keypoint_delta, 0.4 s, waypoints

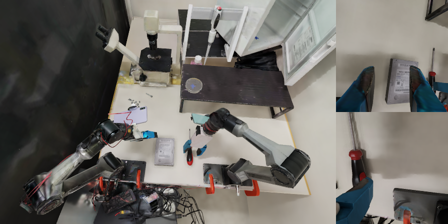R 135 841 210, -18 97 -14, 98 17 -8, 57. L -86 782 270, 30 90 32, 93 -34 9, 64. Camera 899, 1 89 46, 100 -2 0

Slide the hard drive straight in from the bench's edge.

R530457470452469548451505553 L500500500496502500504499500
